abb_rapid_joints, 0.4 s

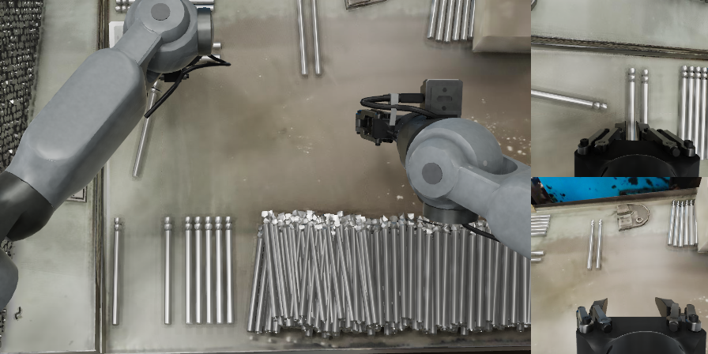R joints 43 31 -93 109 134 -17 44, 559 -225 115, 53 9 -84, 3 -100 -9, 70. L joints -3 -79 37 -49 -146 -37 -70, 694 82 16, 31 10 -95, 95 3 31, 16. Camera 112 -49 1229, 31 -1 -95, -2 -100 0
T_ROB_R: MoveAbsJ [42.6,30.9,-92.8,109.4,133.6,-16.7,43.5], vmax, fine, tool0;
T_ROB_R: g_MoveTo 70.2;
T_ROB_L: MoveAbsJ [-3.5,-79.2,37.4,-49.2,-146.0,-36.6,-70.4], vmax, fine, tool0;
T_ROB_L: g_MoveTo 16.4;

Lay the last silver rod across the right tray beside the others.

T_ROB_R: g_MoveTo 69.8;
T_ROB_L: MoveAbsJ [-4.5,-74.8,39.0,-57.6,-145.8,-35.1,-75.8], vmax, fine, tool0;
T_ROB_L: g_MoveTo 16.1;
